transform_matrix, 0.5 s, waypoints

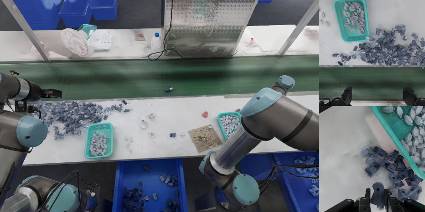R 444 -661 80, 0 1 -100, 50 87 0, 25. L 381 440 428, 48 -1 -88, 2 100 -1, 87. Camera -93 -2 1047, 54 -4 -84, -5 -100 1
right matrix: -0.866 0.501 -0.003 0.444 0.501 0.866 0.007 -0.661 0.006 0.005 -1.000 0.080; gripper: 0.025
left matrix: -0.878 0.015 0.479 0.381 0.009 1.000 -0.015 0.440 -0.479 -0.008 -0.878 0.428; gripper: 0.087

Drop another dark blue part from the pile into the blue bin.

right matrix: -0.866 0.500 0.000 0.464 0.500 0.866 0.004 -0.674 0.002 0.003 -1.000 0.137; gripper: 0.000
left gripper: 0.088
